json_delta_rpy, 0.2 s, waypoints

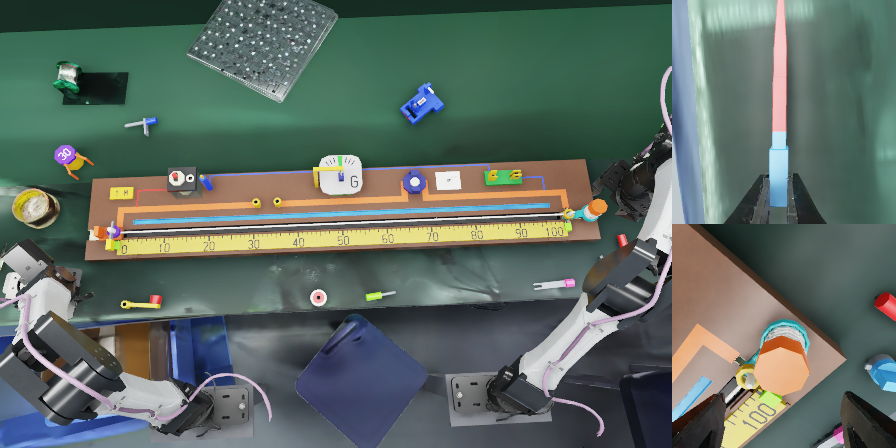R 373 -561 120, 1 -1 -100, -75 -66 0, 56. L 240 615 38, 1 46 -89, 99 -10 -4, 7. Camera 81 24 1084, 27 -1 -96, -5 -100 0

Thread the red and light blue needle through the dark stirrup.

{"right": {"position": {"x": 0.0, "y": 0.0, "z": 0.1}, "grip": 0.64}, "left": {"position": {"x": 4.4, "y": 3.1, "z": 8.4}, "rotation": {"roll": 0.9, "pitch": -1.6, "yaw": -0.6}, "grip": 0.00}}
